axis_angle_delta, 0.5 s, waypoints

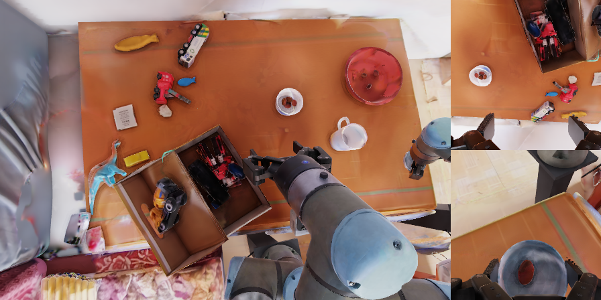R 269 -132 101, -25 -43 -87, -86 50 0, 81. L 374 446 430, 48 0 -88, 2 100 1, 88. Camera 335 601 964, 10 -11 -99, -19 -98 9

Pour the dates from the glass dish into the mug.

right position: 2.2 3.1 1.8; rotation: 0.30 -0.08 0.95 3.3; gripper: 4.1
